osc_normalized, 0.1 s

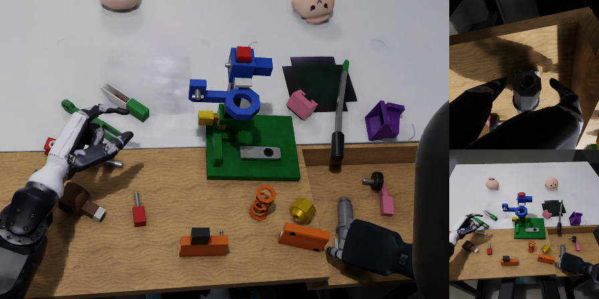R 337 -189 -44, 44 -9 -90, 19 98 -1, 52, tips -3 89 170, -5 157 186, -16 93 120, -33 96 122, -55 97 120. L 489 220 158, 19 -98 -2, 97 18 15, 32, tips 0 110 158, 0 164 168, 8 104 106, 27 105 107, 46 109 110. Camera 3 195 849, 53 -16 -83, -9 -99 13

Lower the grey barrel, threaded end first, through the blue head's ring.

[0.000, 0.003, -0.001, 0.000, 0.000, 0.000, -0.32, 0.000, 0.000, 0.000, 0.000, 0.000, 0.000, 0.000, 0.000, 0.000, 0.000, 0.000, 0.000, 0.000, 0.000, 0.000, 0.000, 0.000, 0.000, 0.000, 0.000, 0.000, 0.18, 0.000, 0.000, 0.000, 0.000, 0.000, 0.000, 0.000, 0.000, 0.000, 0.000, 0.000, 0.000, 0.000, 0.000, 0.000]
